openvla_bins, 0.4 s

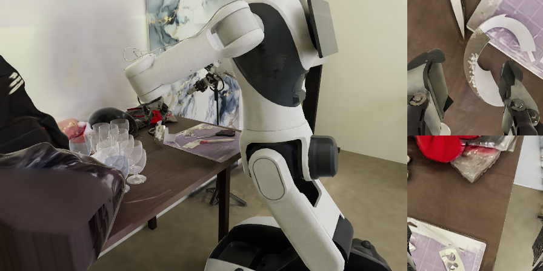R -55 -220 1631, -75 46 48, 37 -31 88, 120. L -197 -64 1388, 3 77 63, 100 2 -7, 47. Camera 541, 0 -94 -35

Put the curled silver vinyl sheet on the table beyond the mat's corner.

128 128 128 128 128 128 255 128 140 132 126 127 129 7
